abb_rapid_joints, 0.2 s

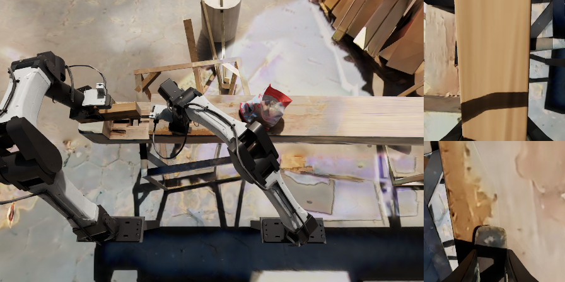R joints 45 144 123 -54 -11 -37, 364 105 14, 3 31 -95, 99 -12 0, 23. L joints 17 118 99 -75 19 102, 376 353 104, 2 -34 -94, -100 -10 2, 31. Camera 38 -22 812, 32 -1 -95, 1 -100 1
T_ROB_R: MoveAbsJ [44.8,144.4,122.6,-54.0,-11.4,-37.0], vmax, fine, tool0;
T_ROB_R: g_MoveTo 23.1;
T_ROB_L: MoveAbsJ [16.7,118.0,98.5,-75.4,19.1,101.5], vmax, fine, tool0;
T_ROB_L: g_MoveTo 31.0;

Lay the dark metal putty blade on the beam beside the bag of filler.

T_ROB_R: MoveAbsJ [43.8,142.1,130.2,-65.2,-10.4,-37.1], vmax, fine, tool0;
T_ROB_R: g_MoveTo 17.5;
T_ROB_L: g_MoveTo 0.0;
